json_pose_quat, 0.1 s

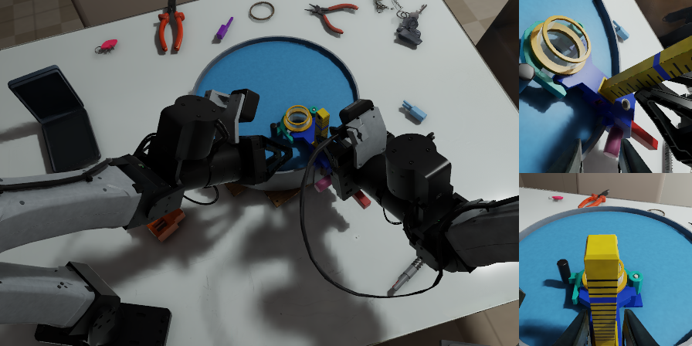R 300 -13 122, 70 66 -28, 68 -73 0, 23. L 270 61 116, 52 -69 -51, -31 -71 63, 24. Camera -88 -1 737, 46 12 -88, 13 -99 -7
{"right": {"position": [0.300, -0.013, 0.122], "rotation": [0.219, -0.744, -0.295, -0.558], "gripper": 0.023}, "left": {"position": [0.270, 0.061, 0.116], "rotation": [0.381, 0.868, -0.042, 0.316], "gripper": 0.024}}

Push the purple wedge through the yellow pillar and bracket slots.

{"right": {"position": [0.286, -0.036, 0.127], "rotation": [0.215, -0.749, -0.288, -0.557], "gripper": 0.022}, "left": {"position": [0.315, 0.071, 0.143], "rotation": [0.340, 0.871, -0.052, 0.352], "gripper": 0.025}}
